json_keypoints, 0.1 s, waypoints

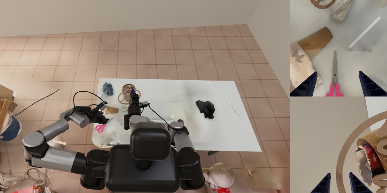R 560 85 174, 98 4 -20, -20 28 -94, 29. L 372 269 134, 41 -40 -82, -70 -72 0, 65. Camera -109 4 1286, 49 -1 -87, 1 -100 2
{"right": {"points": [442.4, 80.7, 198.4, 564.8, 78.2, 197.2, 554.8, 91.7, 151.1]}, "left": {"points": [322.0, 317.0, 231.7, 342.3, 238.1, 133.9, 401.2, 298.9, 133.7]}}

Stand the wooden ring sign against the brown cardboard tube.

{"right": {"points": [442.3, 81.4, 197.7, 565.1, 78.7, 198.8, 554.8, 92.7, 149.8]}, "left": {"points": [322.1, 317.0, 231.4, 341.8, 237.5, 133.7, 401.9, 299.3, 133.6]}}
